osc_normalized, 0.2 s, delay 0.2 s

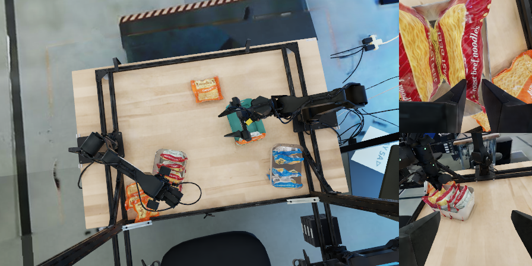R -18 -54 252, -16 91 -37, 98 10 -18, 79. L -225 246 97, -10 4 -99, -89 45 10, 16. Camera -209 74 1448, 15 -2 -99, -15 -99 0

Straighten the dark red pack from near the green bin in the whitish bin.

[0.000, 0.000, 0.000, 0.000, 0.000, 0.000, -1.00, 0.003, 0.001, -0.008, 0.045, 0.083, 0.020, 0.71]
